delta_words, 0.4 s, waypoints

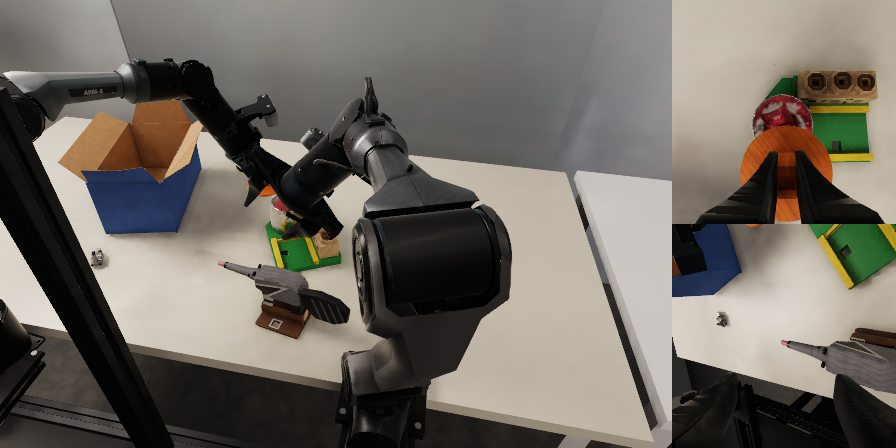R -92 431 535, -57 78 26, 72 63 -30, 67. L -128 487 724, 46 88 9, 28 -5 -96, 12. Camera 630, 1 64 77, 100 -1 0

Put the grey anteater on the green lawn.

R right 7 down 16 near 5 tipaway 9 ccw 17 tipright 11 close 6 L right 11 down 22 away 8 tipaway 2 cw 1 tipleft 1 close 12
